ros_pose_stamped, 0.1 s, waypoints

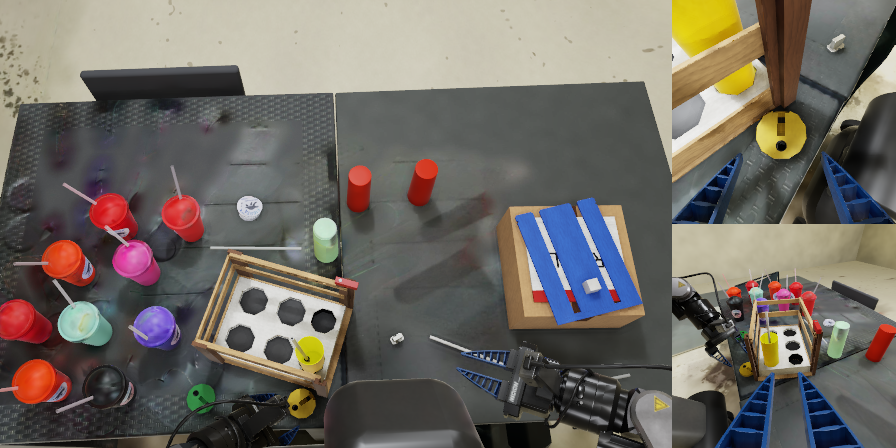R 218 -189 316, 37 87 -34, 92 -40 0, 23. L 170 141 53, 39 -60 -70, -84 -55 1, 72. Camera 67 30 1308, 38 -1 -92, -3 -100 -1
right_pose: {position: {x: 0.2182, y: -0.1887, z: 0.3159}, orientation: {x: -0.683, y: -0.448, z: -0.481, w: 0.318}}
right_gripper: {position: 0.0225}
left_pose: {position: {x: 0.1704, y: 0.1410, z: 0.0531}, orientation: {x: 0.812, y: -0.438, z: 0.338, w: 0.186}}
left_gripper: {position: 0.0721}

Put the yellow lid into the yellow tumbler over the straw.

right_pose: {position: {x: 0.2185, y: -0.1888, z: 0.3159}, orientation: {x: -0.683, y: -0.449, z: -0.480, w: 0.319}}
right_gripper: {position: 0.0239}
left_pose: {position: {x: 0.1720, y: 0.1371, z: 0.0491}, orientation: {x: 0.808, y: -0.440, z: 0.344, w: 0.186}}
left_gripper: {position: 0.0713}
